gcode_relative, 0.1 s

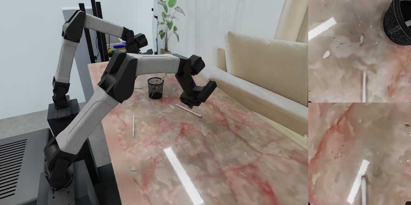R 570 -81 63, 49 -15 -86, -84 -34 -42, 32. L 406 281 72, 27 -14 -95, -53 -84 -3, 33. Camera 142 -631 530, 32 76 -56, 92 -39 0

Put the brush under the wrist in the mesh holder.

T1 G91 G1 X0.0 Y-0.3 Z-0.1 A0.1 B0.0 C0.2 S31.3
T2 G91 G1 X-0.1 Y-0.4 Z-0.9 A0.0 B0.2 C0.2 S33.0
